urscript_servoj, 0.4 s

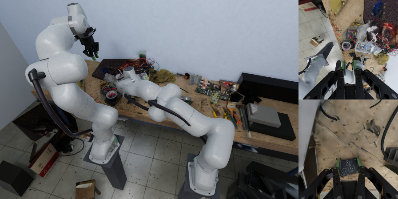R joints -104 -67 144 -63 34 123 41, 461 303 11, 10 1 -100, 3 -100 0, 51. L joints -2 -26 26 -120 5 100 -56, 398 534 425, 8 -7 -99, 98 -20 10, 27. Camera -450 -107 1014, 67 19 -72, 27 -96 0
servoj([-1.8104, -1.1645, 2.5178, -1.0951, 0.6012, 2.1439, 0.7102]) # right
rq_move(106) # right
servoj([-0.0393, -0.4454, 0.4599, -2.1005, 0.0871, 1.7457, -0.9795]) # left
rq_move(177) # left

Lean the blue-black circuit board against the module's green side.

servoj([-1.8005, -1.1621, 2.5109, -1.1059, 0.5992, 2.1419, 0.7214]) # right
rq_move(134) # right
servoj([-0.0393, -0.4446, 0.4599, -2.1000, 0.0872, 1.7457, -0.9795]) # left
rq_move(178) # left
